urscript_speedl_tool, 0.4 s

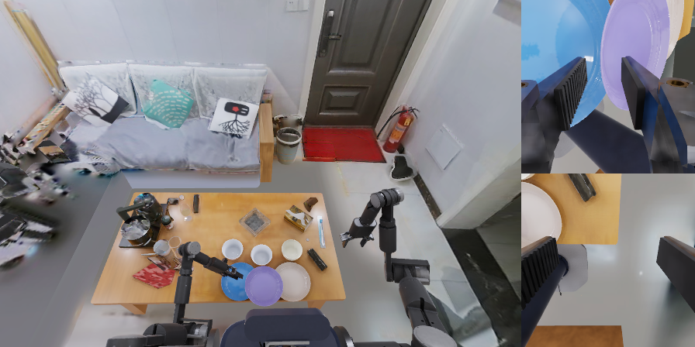R 436 1054 512, 2 100 -4, 100 -2 4, 75. L -93 1315 461, 69 71 -10, 70 -70 -12, 29. Camera 1423, 1 74 67, 100 -2 0

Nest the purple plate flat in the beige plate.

speedl(in_tool([0.000, 0.000, 0.000, 0.00, 0.00, 0.00]), a=5) # right
rq_move(1) # right
speedl(in_tool([0.003, 0.003, 0.000, 0.00, 0.00, 0.00]), a=5) # left
rq_move(158) # left
